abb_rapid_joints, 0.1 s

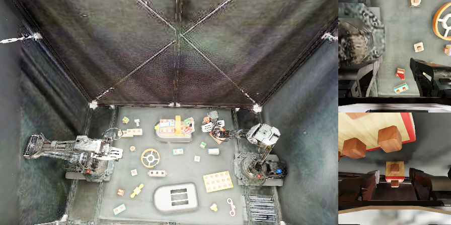R joints -42 12 52 -131 30 156, 316 -226 25, 73 24 -64, -32 95 0, 53. L joints 1 -44 43 0 90 -90, -2 334 199, -1 0 -100, 0 -100 0, 53. Camera -219 19 1228, 44 2 -90, 3 -100 0
T_ROB_R: MoveAbsJ [-41.5,12.0,51.9,-131.0,30.0,155.9], vmax, fine, tool0;
T_ROB_R: g_MoveTo 53.0;
T_ROB_L: MoveAbsJ [1.4,-43.8,43.0,-0.4,90.3,-89.6], vmax, fine, tool0;
T_ROB_L: g_MoveTo 53.0;

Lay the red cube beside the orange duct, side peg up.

T_ROB_R: MoveAbsJ [-41.6,11.8,51.9,-130.5,29.4,155.4], vmax, fine, tool0;
T_ROB_R: g_MoveTo 11.1;
